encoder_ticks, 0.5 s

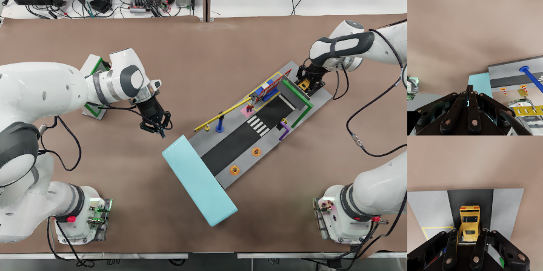R joints -5 27 9 -121 12 140 45, 526 -444 31, -16 20 -97, -77 -63 0, 43. L joints -95 11 58 -138 -47 117 -29, 255 191 135, -50 -26 -82, 43 -90 2, 0. Camera -80 21 1045, 34 1 -94, 0 -100 -1
1995,2358,2148,667,2186,3644,2558,43,963,2175,2712,478,1508,3374,1713,0

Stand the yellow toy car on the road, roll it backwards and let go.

1977,2385,2140,708,2183,3616,2532,3,963,2175,2712,478,1508,3374,1713,0
